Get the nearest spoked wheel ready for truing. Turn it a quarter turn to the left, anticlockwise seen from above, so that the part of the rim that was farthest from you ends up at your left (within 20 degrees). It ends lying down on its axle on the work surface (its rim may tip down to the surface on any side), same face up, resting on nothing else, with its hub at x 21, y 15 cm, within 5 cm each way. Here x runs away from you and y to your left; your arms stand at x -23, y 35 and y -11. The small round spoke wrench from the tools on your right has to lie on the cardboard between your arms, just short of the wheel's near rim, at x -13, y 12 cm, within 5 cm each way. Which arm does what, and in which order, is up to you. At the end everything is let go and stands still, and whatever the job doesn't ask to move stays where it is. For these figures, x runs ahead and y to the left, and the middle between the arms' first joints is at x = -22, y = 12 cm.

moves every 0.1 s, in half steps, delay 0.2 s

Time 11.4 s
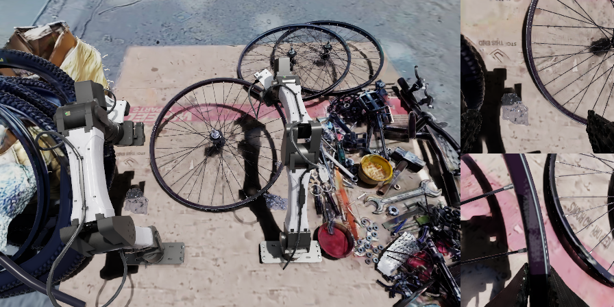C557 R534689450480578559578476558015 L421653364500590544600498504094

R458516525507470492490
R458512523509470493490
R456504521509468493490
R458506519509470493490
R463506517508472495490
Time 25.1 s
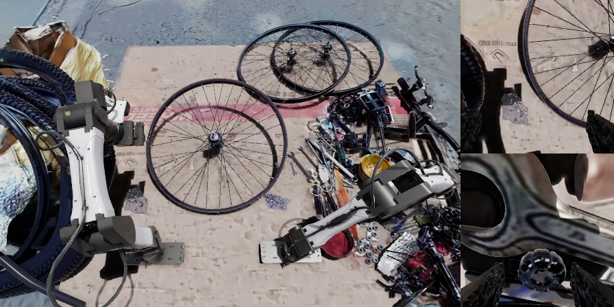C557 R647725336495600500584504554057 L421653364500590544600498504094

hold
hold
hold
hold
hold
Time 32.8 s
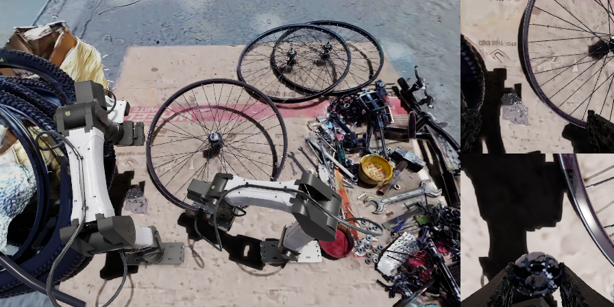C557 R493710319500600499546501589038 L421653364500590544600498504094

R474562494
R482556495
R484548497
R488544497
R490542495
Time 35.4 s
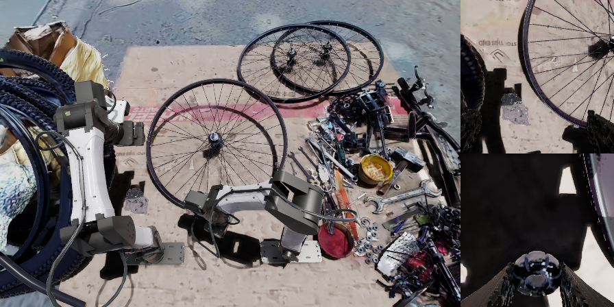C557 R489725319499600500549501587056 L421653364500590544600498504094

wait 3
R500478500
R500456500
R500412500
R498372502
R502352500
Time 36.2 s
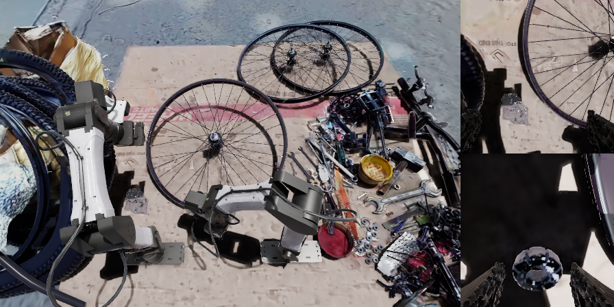C557 R489723319500600499549501587057 L421653364500590544600498504094

R516354495
R531406492497500490500
R535448491497500488500
R533478493497500490500
R522484496498500494500
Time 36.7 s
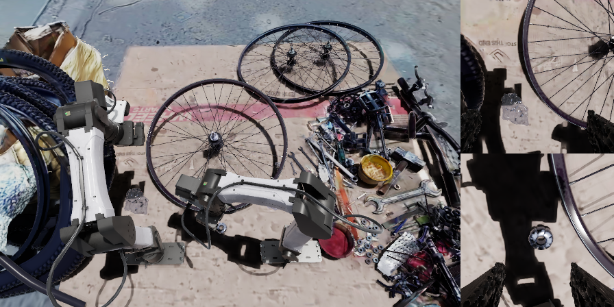C557 R485701319496600500549502587057 L421653364500590544600498504094

R514484499
R510482499
R506484500
R502484502
R498490502
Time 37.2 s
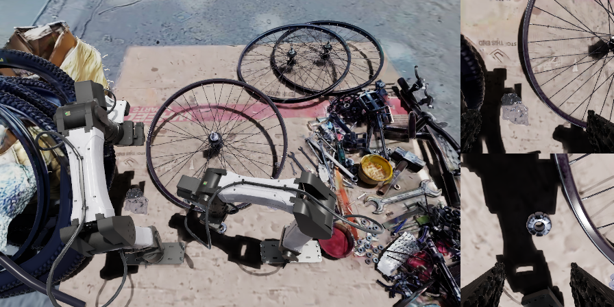C557 R488700318500600499549501587057 L421653364500590544600498504094

R498496502
hold
hold
hold
hold
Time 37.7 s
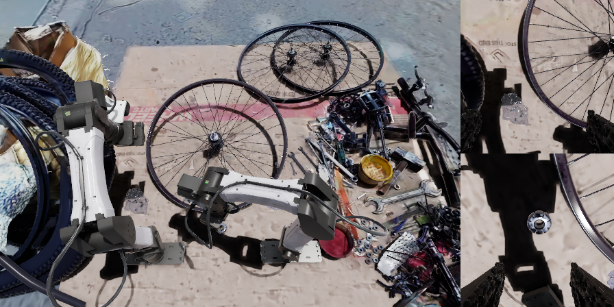C557 R488699318499600499549501587057 L421653364500590544600498504094

hold
hold
hold
hold
hold
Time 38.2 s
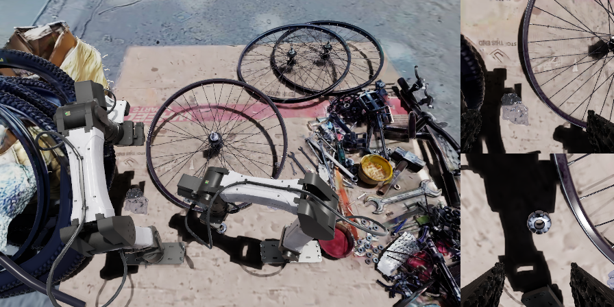C557 R488699318499600499549501587057 L421653364500590544600498504094

hold
hold
hold
hold
hold
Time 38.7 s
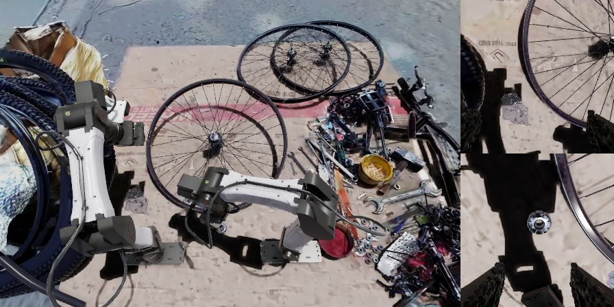C557 R488699318499600499549501587057 L421653364500590544600498504094

done
